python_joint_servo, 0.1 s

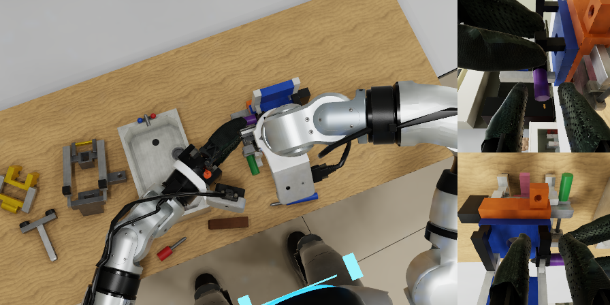R joints -106 -53 93 -11 0 -15 71, 281 -65 166, 26 -3 -97, 7 100 -1, 24. L joints -34 44 -38 -2 41 -27 -4, 311 -30 155, 43 -90 0, 1 0 -100, 26. Camera 85 78 951, 24 -10 -97, -38 -92 0
right.servo_j([-1.855, -0.930, 1.622, -0.200, -0.003, -0.258, 1.243])
right.gripper.move(0.024)
left.servo_j([-0.591, 0.774, -0.661, -0.038, 0.710, -0.468, -0.072])
left.gripper.move(0.026)

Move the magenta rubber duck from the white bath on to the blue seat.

right.servo_j([-1.898, -0.947, 1.600, -0.193, 0.051, -0.273, 1.287])
left.servo_j([-0.571, 0.825, -0.642, -0.040, 0.678, -0.522, -0.038])
left.gripper.move(0.027)
